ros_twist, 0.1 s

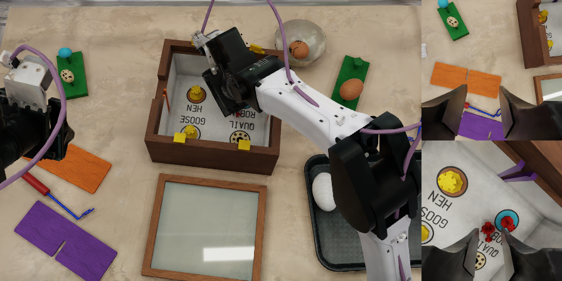R 443 -48 50, 49 17 -86, 51 -85 12, 34. L 309 272 202, 74 -19 -64, -26 -97 -1, 48. Camera 0 2 855, 40 0 -92, -1 -100 0

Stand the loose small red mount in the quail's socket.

right_twist: {linear: {x: 0.008, y: 0.004, z: -0.025}, angular: {x: 0.00, y: 0.00, z: 0.00}}
right_gripper: {position: 0.034}
left_twist: {linear: {x: 0.000, y: 0.000, z: 0.000}, angular: {x: 0.00, y: 0.00, z: 0.00}}
left_gripper: {position: 0.048}
